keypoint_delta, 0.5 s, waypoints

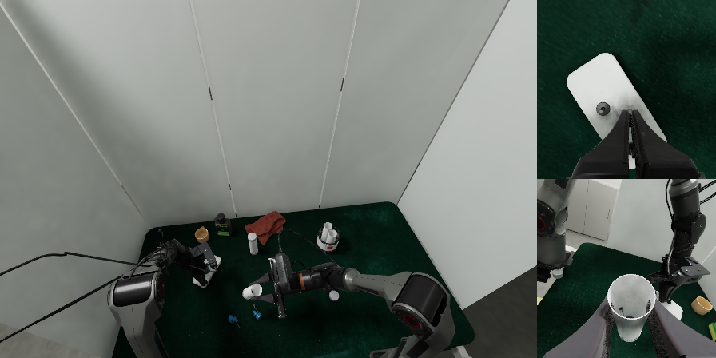R -64 750 273, -97 25 -8, -16 -31 94, 31. L -272 921 417, 29 94 18, 55 -1 -83, 2. Camera 975, -2 71 70, 100 3 0

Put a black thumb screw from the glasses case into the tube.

R500500500495490529505509471 L519441482496499511501498504
